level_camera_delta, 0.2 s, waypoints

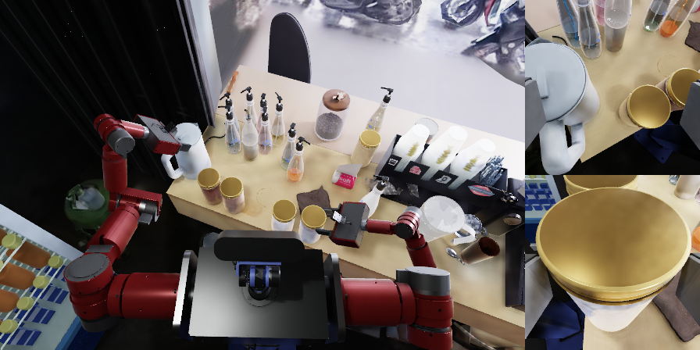R 220 1054 430, -76 56 33, 39 0 92, 76. L -292 877 662, 51 77 39, 65 -5 -76, 78. Camera 1232, 0 86 51, 100 0 0

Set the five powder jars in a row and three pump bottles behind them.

R501502498500500500480 L500500500500500500500
